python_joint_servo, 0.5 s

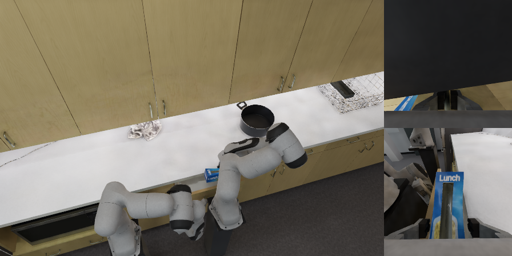R joints -116 38 56 -168 -29 151 -71, 207 -355 33, -6 62 -78, 100 2 -7, 59. L joints -109 78 13 -112 139 86 -50, 108 -242 -117, 43 -90 10, 21 0 -98, 9. Camera -616 84 1541, 62 -18 -76, -28 -96 0
right.servo_j([-2.030, 0.659, 0.974, -2.941, -0.505, 2.636, -1.239])
right.gripper.move(0.059)
left.servo_j([-1.895, 1.357, 0.230, -1.956, 2.418, 1.498, -0.874])
left.gripper.move(0.009)

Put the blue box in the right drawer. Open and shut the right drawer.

right.servo_j([-2.078, 0.663, 1.047, -2.929, -0.472, 2.572, -1.241])
right.gripper.move(0.078)
left.servo_j([-1.898, 1.350, 0.228, -1.964, 2.416, 1.496, -0.873])
left.gripper.move(0.000)
